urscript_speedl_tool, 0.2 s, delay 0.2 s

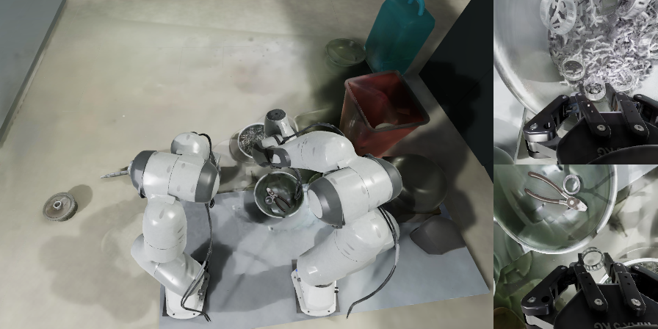R 129 1084 624, 6 100 -3, -90 6 44, 35. L -175 1193 629, 12 99 6, -47 0 88, 36. Camera 1217, 0 87 50, 100 0 0

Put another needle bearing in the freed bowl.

speedl(in_tool([0.073, -0.093, 0.056, 0.05, 0.02, 0.15]), a=5) # right
rq_move(255) # right
speedl(in_tool([0.000, 0.001, -0.044, 0.00, 0.00, 0.00]), a=5) # left
rq_move(255) # left
